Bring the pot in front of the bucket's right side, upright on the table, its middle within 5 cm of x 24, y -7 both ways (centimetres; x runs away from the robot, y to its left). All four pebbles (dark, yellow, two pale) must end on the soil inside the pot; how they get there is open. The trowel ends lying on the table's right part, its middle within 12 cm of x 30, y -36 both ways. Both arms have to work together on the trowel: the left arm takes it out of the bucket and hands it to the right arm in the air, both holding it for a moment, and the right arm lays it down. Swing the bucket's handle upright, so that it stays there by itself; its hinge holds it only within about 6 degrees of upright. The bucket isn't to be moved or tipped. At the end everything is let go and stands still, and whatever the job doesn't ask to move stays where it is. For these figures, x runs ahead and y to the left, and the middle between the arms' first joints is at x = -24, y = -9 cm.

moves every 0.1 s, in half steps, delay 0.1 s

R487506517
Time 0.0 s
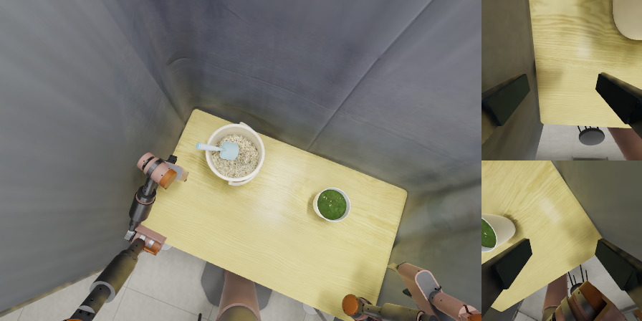C580 R631721192503600504546502411078e592717171 L439746281499600503595501469078e414728226

R474512533501500502500
R450522561504500505489
R434528581504502505489
R423532594502500506487e454504491
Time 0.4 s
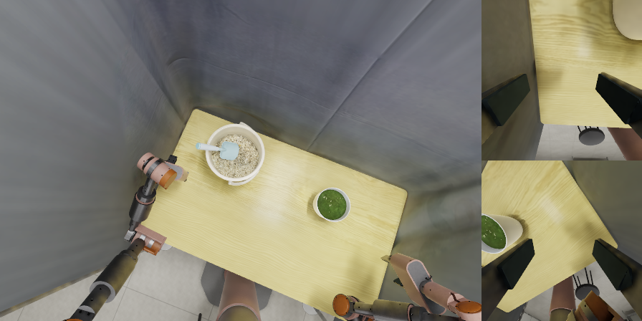C580 R625723201502600506544504410070e585716172 L439746281499600503595501469078e414728226

R420534597505500507490e490514484
R424536596504498505488
R424536596504498505491
R433548584503498503488e505512490
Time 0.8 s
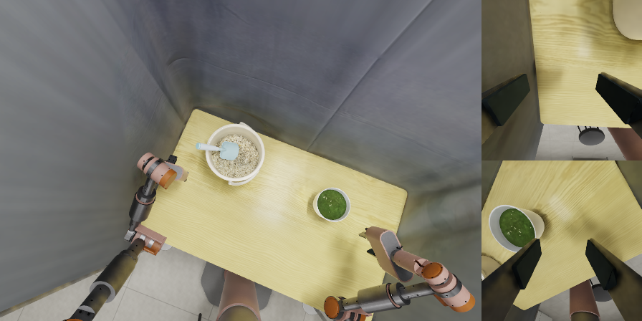C580 R609730221497599510540510409053e578717171 L439746281499600503595501469078e414728226

R439560573501498504490
R462560541499496503493
R485552516e518524479
R495530504e524520483
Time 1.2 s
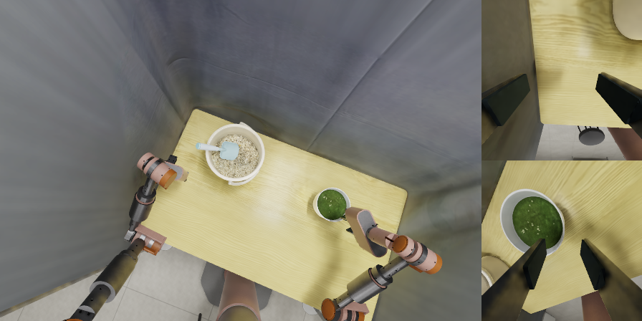C580 R599740235494599512540514409041e577719169 L439746281499600503595501469078e414728226

R503514497
R501504497
hold
hold
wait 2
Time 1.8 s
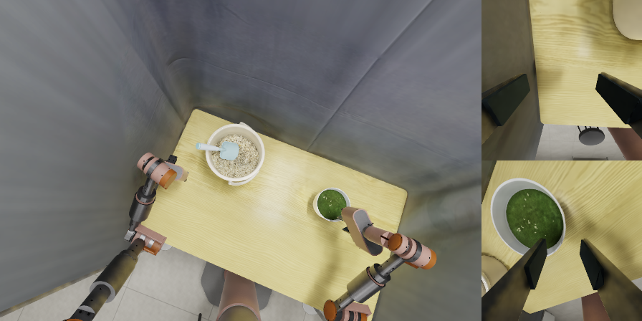C580 R598743234494599511541513410040e579721167 L439746281499600503595501469078e414727226

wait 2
R508522504500500500494 L503486503500486500500
R513542508500500500494 L506470506500470500500
R511552507500502500494 L514446510499450498493
R507550508500502500495e539524477 L519430512499434498493
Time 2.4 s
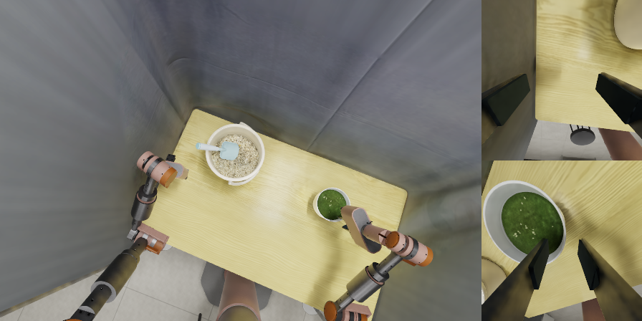C580 R600748236495599512541513410034e580722165 L440743282499600502599502485076e418726227

R502546506500500500495e547524477 L528422518501424497492
R504542501 L532424523501420497494
R502524499497498499470 L537430525499420498492
R500508500498500501471e530506495 L540436528499420498493e563440533
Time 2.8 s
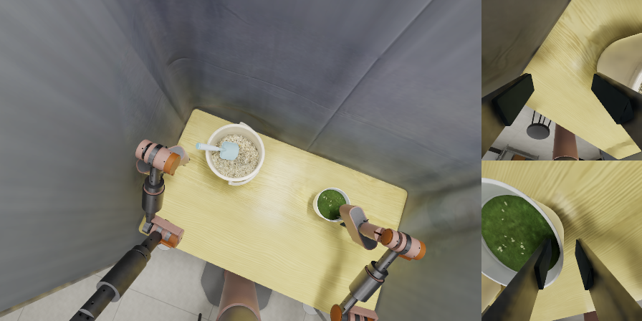C580 R601757237495599512540513409019e586726161 L444728286498600502591501542066e434717234

R500500500500500500491e538506495 L548446532499420498493e555442529
R502500499500498500495 L550454537499422498495
R502500499499500498495 L557464539499420498495
R500500500500500500495 L562470541499420498500
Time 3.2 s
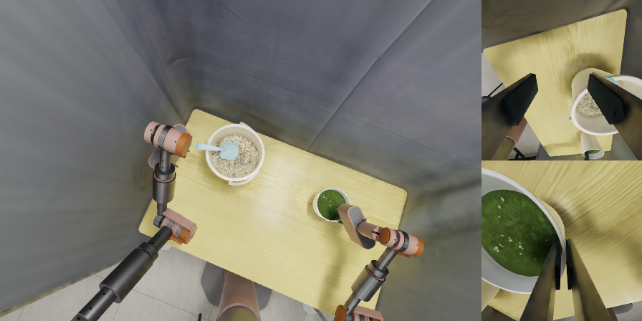C580 R600757237495599512541513410005e591727161 L453718292499600500550501587057e446705239

R500480500e536498504 L563478543499426498495e539446514
R500462500e543492512 L560486542499432498500e523452515
R503454501 L543494531500454500500
R502454506 L529496521500472500500
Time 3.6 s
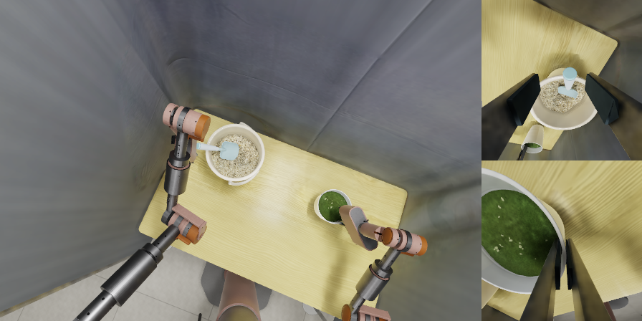C580 R601755235495599509541510409005e595726161 L464714300500600500502500600053e455695241

R499472504 L514498510500486500500
R499488504e516498503 L505498502e488500509
Re515500499 Le486504507
hold
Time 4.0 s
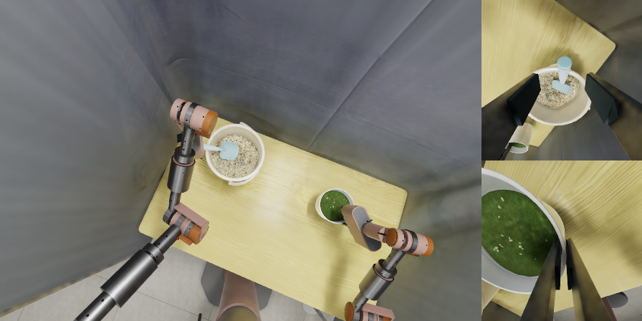C580 R601749236495599510541511409005e597724164 L469713303500600500489500599052e457692242

hold
hold
hold
hold
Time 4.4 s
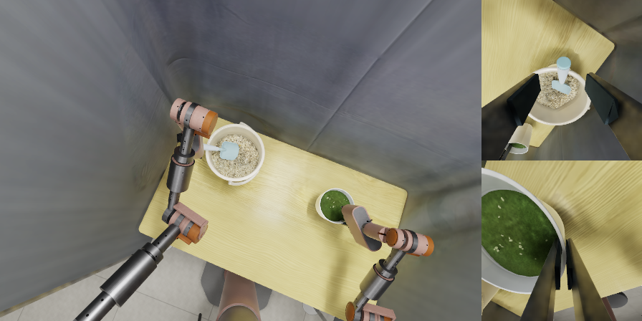C580 R601749236495599510541511409005e597724164 L469713303500600500489500599052e456692242

hold
R485500499 L501518502500504500495
R468500499 L499534503500506500495
R442500498 L499546503500506500500
R425500498e476504498 L498550501e458536502
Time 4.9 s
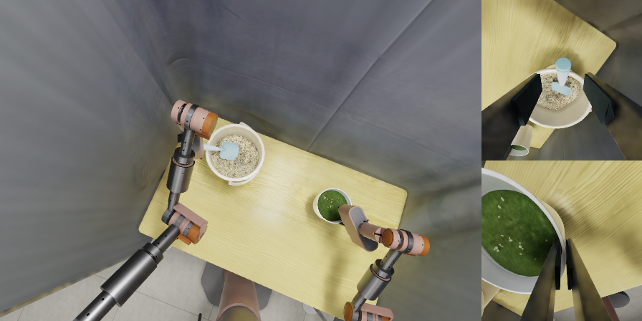C580 R598749236495599510540511409005e596725164 L469716303500600500491500600048e456694242

R408500497e474502499 L500548500500502500500e453536504
R403500497 L496546501
R399500498 L498540501
R399500498 L497536499
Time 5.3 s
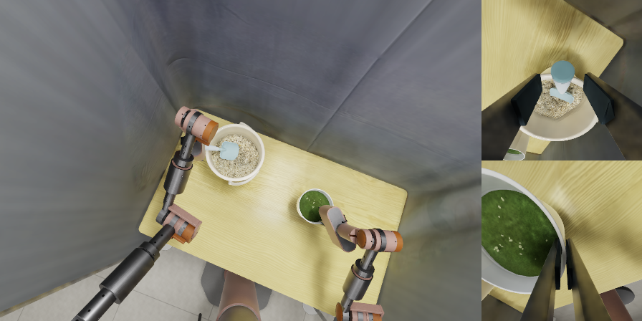C580 R578749235495599510540511409005e588725164 L469726303500600500493500600048e449701241

R399498496e467494503 L499520498498500501460e467514508
R399498496e475492507 L499506498498500501460e463506516
R401500498 L494500502500502500472
R399500498 L499500503502502499478
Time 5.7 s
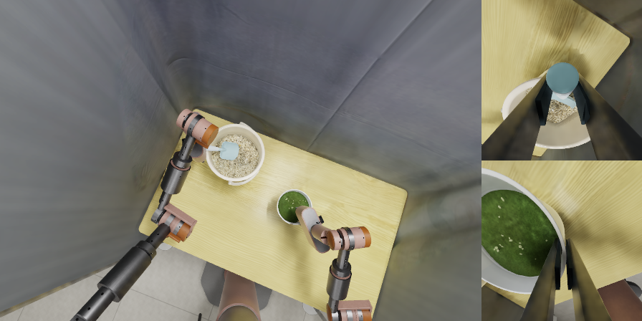C580 R558749235495599510540511409005e580723165 L469730303501600499494501600023e444703242

R403500497 L500502500500500500478
R412500498e519476534 L500500500500500500478e476500511
R442518500e522488520 L500482500500500489490e467498514
R468534501 L499464503501502480490
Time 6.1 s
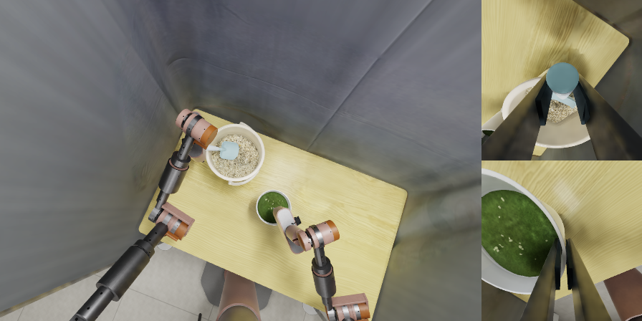C580 R539749235494599510540512409005e578721168 L469729303502600500493500600023e442703243

R489538500 L503442501504500469490
R500536500 L504428499503500461490
R499530498e531504504 L503436501503498467490e477490513
R499528498e539500507 L503454501502498476490e475494513
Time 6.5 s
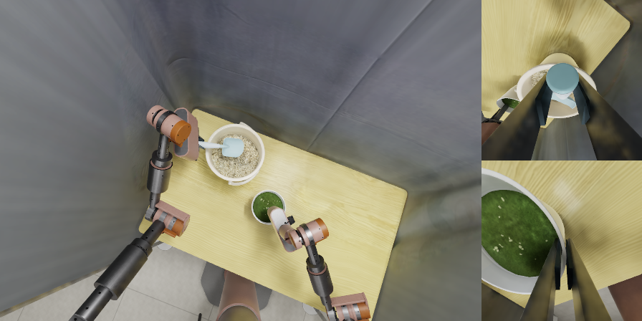C580 R537756235495599510540511409005e579721167 L469719303523597501494501600023e439703244

R504516501 L500478500502500487490
R503506501 L500492500
hold
hold
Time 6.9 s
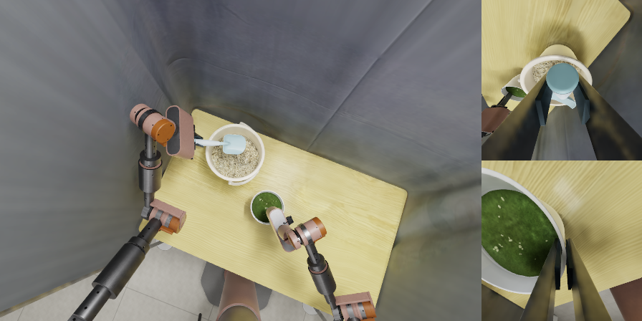C580 R536757235494599511540512409005e583721168 L469715303531595502493500600023e437702245

hold
hold
hold
hold
hold
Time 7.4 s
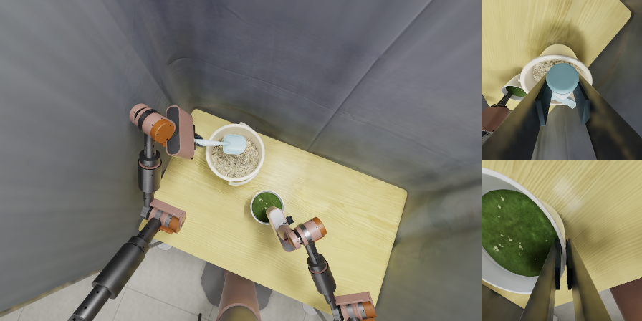C580 R536757235494599511540512409005e583721168 L469715303531595502493501600023e437702245

R501502502500500500523 L514502491499504498490
R501500502500500500523 L525502482500506494490
R501500497499500498511 L546500468500508487490
Re526490514 L562500459500510481490
R503480497e531484521 L575504449500514481490e509530473
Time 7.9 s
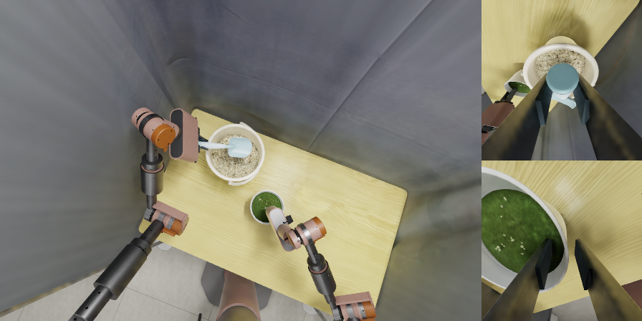C580 R535757235494599511541513410027e584721169 L475713299537593501497500600023e439704243

R508462497 L582506445501516480490e505534473
R504430501503510503500 L583508442502518482490
R506406506505520509500 L583510442503514484490
R511392517511532513507 L588512443504514488490e508530469
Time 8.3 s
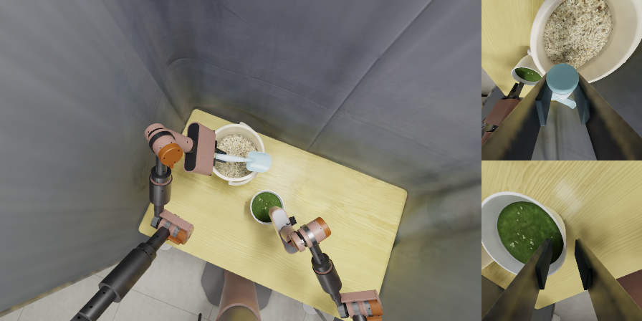C580 R538748235494599513536514408027e587717173 L492715288549587497508499600023e442710237

R516388526514544516507 L586514443505516490490e496528478
R522390537516550520507e510468528 L584516444506518494490
R526396544516554522505e512468528 L583518447507514495490
R535426549518554519506 L587520445508514497490e503516484
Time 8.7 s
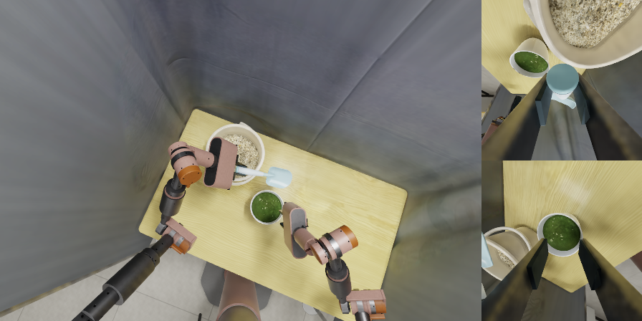C580 R541726241488596525502526403038e587712177 L509717278554584495518494598023e445715231

R541452553516554520505 L585522446508514499490e493512492
R532476542512540515500 L581524447511516500490
R522490530508526510500 L582524449511514500490
R509498514504512505500e529496504 L573520454509512501490e503498501
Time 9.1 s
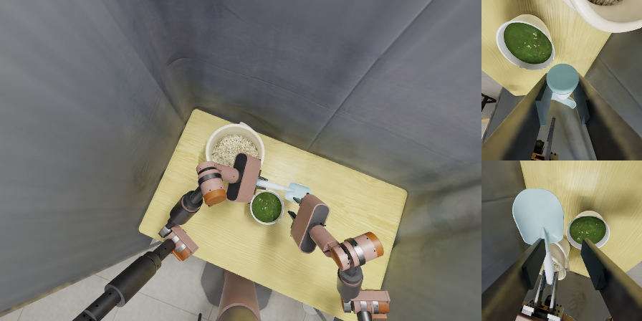C580 R548716251487591539467533412043e588711178 L526721267555584495527488595023e446717228

Re535492509 L562516460506512500490e491492516
L539514473505508502490
L527508482503504501490
L514504491e486492516
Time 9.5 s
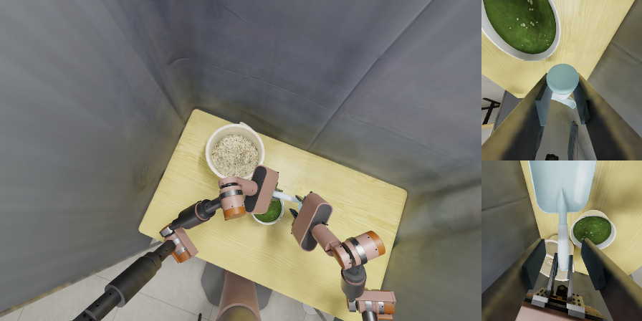C580 R550717252487591540463533413043e592710179 L537725259554584495534484593023e447717228

Re512494504 L504502499e483494519
Re512496504 L497502503
hold
hold
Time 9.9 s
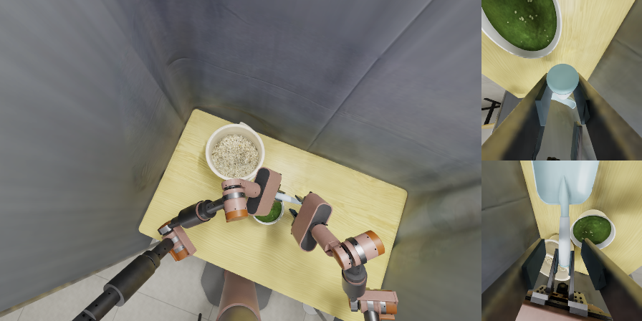C580 R549717252487591540463533413043e593710179 L539725258554584494535484592023e446716230

hold
R497514503
R495530510
R493542515
R492550518
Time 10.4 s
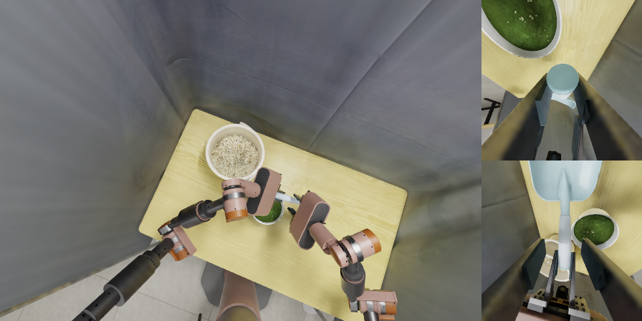C580 R548720253487590541463534413043e593711178 L539725258554584494535484592023e446716230

R495544515
R495536510e518506496
R498518505500500500460e517500500
R503508501500500500460
